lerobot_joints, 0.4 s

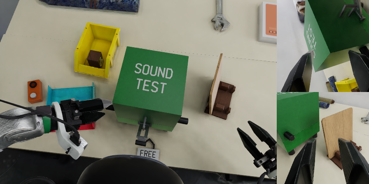R joints 35 -57 -37 -20 64 2 45, 232 -247 174, 81 56 -16, 57 -82 -1, 26. L joints 1 94 12 -24 -2 -37 -20, 232 95 207, 40 -81 -43, -23 36 -90, 45. Camera 81 -3 683, 40 4 -92, 11 -99 0
{"right_j1.pos": 34.6, "right_j2.pos": -56.8, "right_j3.pos": -37.0, "right_j4.pos": -20.4, "right_j5.pos": 63.9, "right_j6.pos": 2.2, "right_j7.pos": 44.5, "right_grip.pos": 32, "left_j1.pos": 0.6, "left_j2.pos": 94.3, "left_j3.pos": 11.7, "left_j4.pos": -24.4, "left_j5.pos": -1.9, "left_j6.pos": -36.5, "left_j7.pos": -20.1, "left_grip.pos": 56}

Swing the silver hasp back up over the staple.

{"right_j1.pos": 34.6, "right_j2.pos": -56.8, "right_j3.pos": -37.0, "right_j4.pos": -20.4, "right_j5.pos": 63.9, "right_j6.pos": 2.2, "right_j7.pos": 44.5, "right_grip.pos": 33, "left_j1.pos": -26.2, "left_j2.pos": 100.9, "left_j3.pos": -11.5, "left_j4.pos": -25.3, "left_j5.pos": -6.8, "left_j6.pos": -36.6, "left_j7.pos": -25.8, "left_grip.pos": 56}
